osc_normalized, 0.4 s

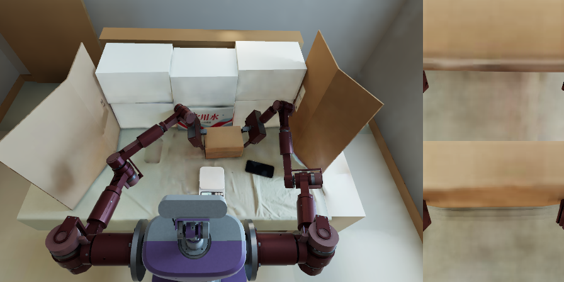R 646 -244 86, -4 44 -90, 100 7 0, 92. L 630 -11 83, 3 -36 -93, -100 -8 -1, 92. Camera -154 -27 1245, 56 -3 -83, -1 -100 3

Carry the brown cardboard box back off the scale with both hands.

[0.012, -0.038, -0.011, 0.005, 0.003, 0.003, -1.00, 0.001, 0.034, -0.031, 0.001, 0.005, 0.003, -0.99]
